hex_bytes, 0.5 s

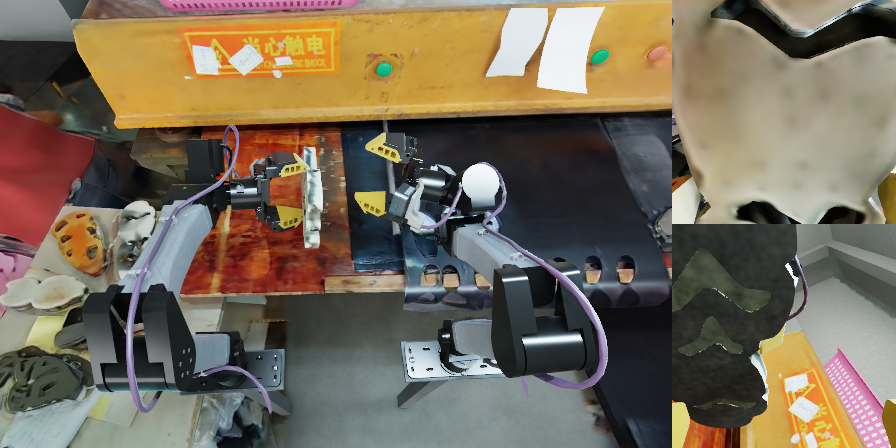R 41 534 420, -98 -13 16, 18 -92 34, 93. L -78 589 425, 95 23 22, 11 -88 45, 87. Camera 970, -2 86 51, 100 2 0

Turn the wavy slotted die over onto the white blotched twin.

8109C07A06EB7376D40008C07A8574862A5092C843
